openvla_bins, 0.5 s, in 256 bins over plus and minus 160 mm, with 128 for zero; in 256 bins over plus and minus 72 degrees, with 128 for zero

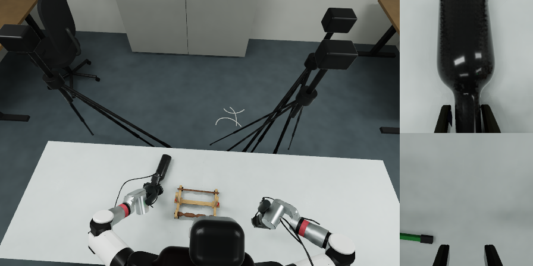R 326 505 1169, -1 42 91, 100 5 -2, 38. L -278 332 1370, 21 -26 94, 96 25 -14, 27. Camera 1395, 1 -50 -87

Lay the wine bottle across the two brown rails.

128 128 128 128 128 128 199 128 114 103 128 128 128 0
